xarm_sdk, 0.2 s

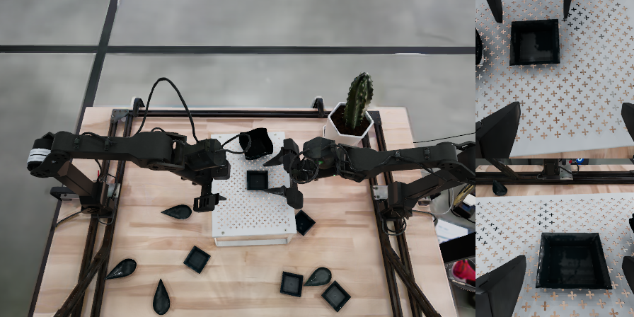R 39 -56 193, 0 88 -48, 100 0 0, 72. L 3 65 231, 1 -54 -84, -100 3 -3, 72. Camera -305 24 1040, 43 0 -90, 1 -100 0
right.set_servo_cartesian([39.4, -56.5, 192.8, 180.0, -61.6, 90.1])
right.set_gripper_position(763)
left.set_servo_cartesian([2.7, 64.8, 230.6, -177.7, -32.7, -93.0])
left.set_gripper_position(772)

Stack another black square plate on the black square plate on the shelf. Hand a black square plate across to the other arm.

right.set_servo_cartesian([38.8, -66.2, 202.1, 178.8, -61.5, 91.7])
right.set_gripper_position(773)
left.set_servo_cartesian([-5.3, 75.7, 223.5, -177.8, -32.7, -93.5])
left.set_gripper_position(768)
